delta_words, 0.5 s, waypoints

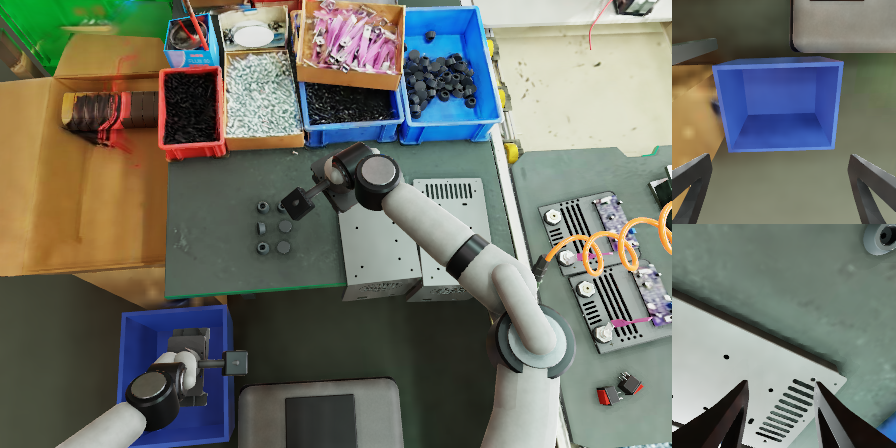R 46 830 335, 1 100 -1, -55 1 83, 41. L -220 970 33, 2 100 -1, 5 -1 -100, 89. Base. Camera 907, 5 94 32, 100 -5 0

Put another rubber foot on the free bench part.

R right 167 down 2 near 1 cw 1 open 2 L right 0 close 1 B500500500
